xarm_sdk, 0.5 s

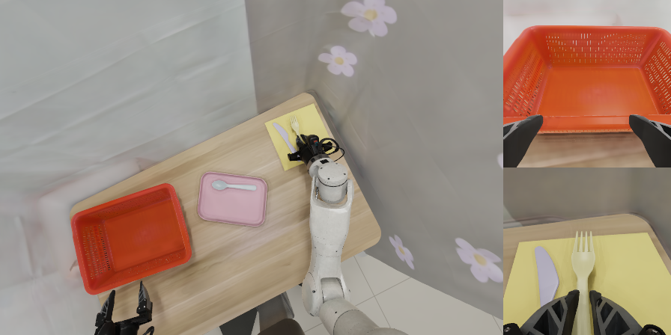R 482 -404 38, 72 -18 -67, -25 -97 -1, 13. L 352 302 137, 77 -23 -60, -26 -97 3, 82. Camera 390 -148 906, 11 -6 -99, -52 -85 0
right.set_servo_cartesian([482.5, -403.5, 38.3, -178.9, -47.7, -15.3])
right.set_gripper_position(132)
left.set_servo_cartesian([352.1, 302.0, 136.7, 176.8, -53.1, -12.4])
left.set_gripper_position(850)

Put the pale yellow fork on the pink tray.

right.set_servo_cartesian([448.3, -282.1, 73.8, -179.8, -48.1, 9.4])
right.set_gripper_position(0)
